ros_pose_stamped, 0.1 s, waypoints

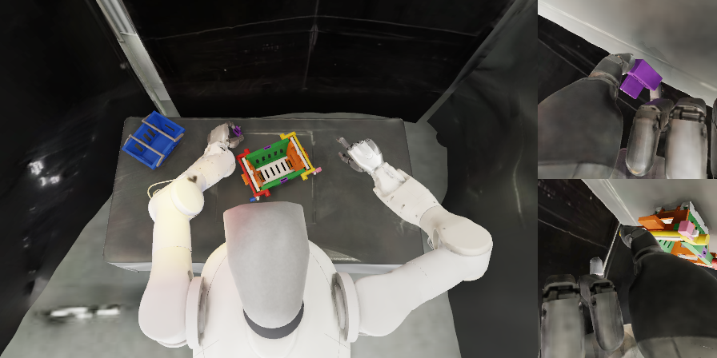R 516 -271 160, 64 37 -67, -65 -20 -73, 40, tips -52 -69 200, -48 -119 200, -25 -77 96, -5 -80 91, 13 -87 82. L 651 117 29, 41 -47 -78, 76 65 1, 33, tips -46 75 196, -46 118 197, -25 77 98, -4 79 93, 14 85 83. Camera 47 2 1210, 32 -1 -95, -3 -100 0
right_pose: {position: {x: 0.5157, y: -0.2707, z: 0.1596}, orientation: {x: -0.756, y: 0.514, z: -0.176, w: 0.366}}
right_gripper: {position: 0.0403}
right_thumb: {thumb_x: -0.0517, thumb_y: -0.0687, thumb_z: 0.1997}
right_index: {index_x: -0.0481, index_y: -0.1190, index_z: 0.1999}
right_middle: {middle_x: -0.0255, middle_y: -0.0775, middle_z: 0.0964}
right_ring: {ring_x: -0.0053, ring_y: -0.0804, ring_z: 0.0908}
right_little: {little_x: 0.0129, little_y: -0.0866, little_z: 0.0815}
left_pose: {position: {x: 0.6512, y: 0.1169, z: 0.0295}, orientation: {x: 0.396, y: 0.856, z: -0.135, w: 0.304}}
left_gripper: {position: 0.0334}
left_thumb: {thumb_x: -0.0462, thumb_y: 0.0745, thumb_z: 0.1962}
left_index: {index_x: -0.0459, index_y: 0.1183, index_z: 0.1968}
left_middle: {middle_x: -0.0253, middle_y: 0.0770, middle_z: 0.0980}
left_ring: {ring_x: -0.0041, ring_y: 0.0792, ring_z: 0.0932}
left_little: {little_x: 0.0144, little_y: 0.0847, little_z: 0.0825}

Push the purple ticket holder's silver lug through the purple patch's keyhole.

right_pose: {position: {x: 0.5160, y: -0.2709, z: 0.1604}, orientation: {x: -0.760, y: 0.510, z: -0.173, w: 0.365}}
right_gripper: {position: 0.0433}
right_thumb: {thumb_x: -0.0515, thumb_y: -0.0691, thumb_z: 0.1997}
right_index: {index_x: -0.0478, index_y: -0.1183, index_z: 0.1998}
left_pose: {position: {x: 0.6542, y: 0.1183, z: 0.0471}, orientation: {x: 0.397, y: 0.856, z: -0.133, w: 0.304}}
left_gripper: {position: 0.0000}
